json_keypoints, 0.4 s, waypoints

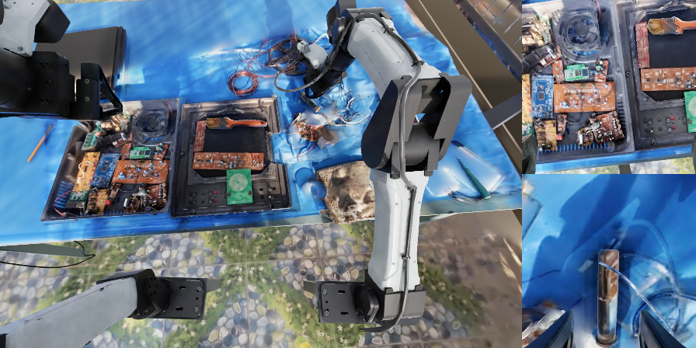R 551 -145 59, 28 18 -94, 62 -79 3, 42. L 273 271 301, 46 0 -89, -2 -100 -1, 98. Camera 53 -1 547, 42 1 -91, 2 -100 -1
{"right": {"points": [517.0, -166.8, 172.6, 531.5, -120.5, 58.5, 570.0, -169.5, 60.5]}, "left": {"points": [218.6, 270.7, 408.0, 272.4, 212.0, 300.6, 274.2, 329.6, 301.7]}}

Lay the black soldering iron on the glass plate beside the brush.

{"right": {"points": [514.7, -166.6, 167.0, 531.0, -115.7, 54.9, 568.7, -166.8, 55.3]}, "left": {"points": [218.8, 270.7, 408.0, 272.3, 211.7, 300.6, 274.2, 329.9, 301.6]}}
